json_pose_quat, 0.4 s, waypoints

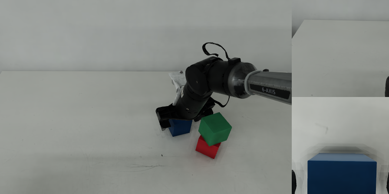R 440 -73 29, 29 8 -95, 30 -95 1, 88. L 178 309 154, 96 8 -26, 8 -100 -1, 89. Camera 14 30 525, 72 -2 -69, -1 -100 2
{"right": {"position": [0.440, -0.073, 0.029], "rotation": [0.018, -0.977, -0.150, -0.152], "gripper": 0.088}, "left": {"position": [0.178, 0.309, 0.154], "rotation": [0.029, -0.793, -0.027, -0.607], "gripper": 0.089}}

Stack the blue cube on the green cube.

{"right": {"position": [0.440, -0.073, 0.026], "rotation": [0.019, -0.977, -0.147, -0.153]}}
